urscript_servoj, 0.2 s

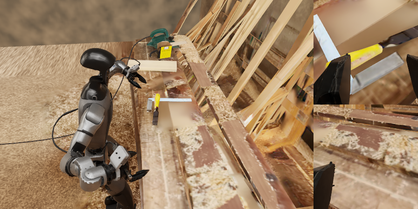R joints 24 -51 -78 -3 43 43 84, 169 -354 210, 86 46 -24, 45 -89 -7, 80. L joints 15 55 62 -33 -31 53 -69, 219 264 145, 73 -49 -48, -60 -79 -10, 50. Camera 166 -857 829, 10 80 -59, 99 -12 0
servoj([0.4223, -0.8982, -1.3574, -0.0531, 0.7430, 0.7587, 1.4588]) # right
rq_move(0) # right
servoj([0.2650, 0.9515, 1.0894, -0.5749, -0.5494, 0.9241, -1.2096]) # left
rq_move(94) # left

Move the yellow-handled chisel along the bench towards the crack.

servoj([0.2242, 1.0237, 0.9703, -0.4967, -0.5031, 0.8268, -1.2055]) # left
rq_move(96) # left
